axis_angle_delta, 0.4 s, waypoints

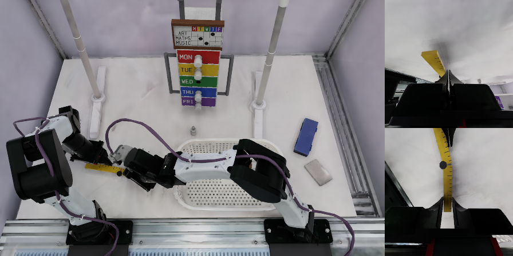R 165 186 38, 28 59 -76, 90 -44 -1, 22. L 229 314 31, -2 -19 -98, 96 -28 4, 0. Camera -175 0 944, 51 2 -86, 0 -100 -2

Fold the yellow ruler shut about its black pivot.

right position: 0.5 -0.1 0.0; rotation: -0.05 -0.40 -0.91 1.1; gripper: 0.0
left position: -5.7 -0.7 -0.4; rotation: 0.23 0.40 -0.89 4.7
